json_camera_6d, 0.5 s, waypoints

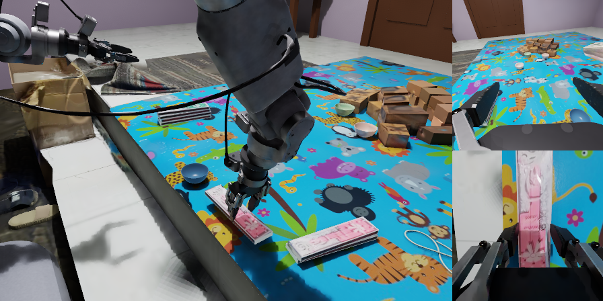R 35 145 734, -14 73 67, 84 -27 48, 48. L -248 -260 885, 88 5 47, 40 45 -80, 100. Camera 530, 0 -87 -49
{"right": {"position": [0.035, 0.145, 0.734], "rotation": [-0.528, -0.625, 0.575, 0.837, -0.269, 0.476], "gripper": 0.048}, "left": {"position": [-0.248, -0.260, 0.885], "rotation": [0.253, -0.892, -0.375, 0.403, 0.449, -0.798], "gripper": 0.100}}

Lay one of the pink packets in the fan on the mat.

{"right": {"position": [0.039, 0.163, 0.743], "rotation": [-0.521, -0.627, 0.579, 0.842, -0.266, 0.470], "gripper": 0.005}, "left": {"position": [-0.248, -0.260, 0.885], "rotation": [0.253, -0.892, -0.375, 0.403, 0.449, -0.798], "gripper": 0.100}}
